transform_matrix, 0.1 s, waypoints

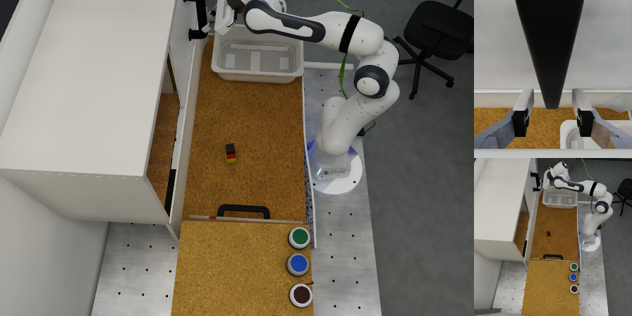R 520 -256 388, 71 -1 -71, 0 -100 0, 45. Camera 363 758 1357, 1 -44 -90, -100 -5 1
matrix: 0.706 -0.004 0.708 0.520 -0.001 -1.000 -0.005 -0.256 0.708 0.003 -0.706 0.388; gripper: 0.045

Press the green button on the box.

matrix: 0.706 0.001 0.708 0.467 0.006 -1.000 -0.005 -0.247 0.708 0.007 -0.706 0.392; gripper: 0.046
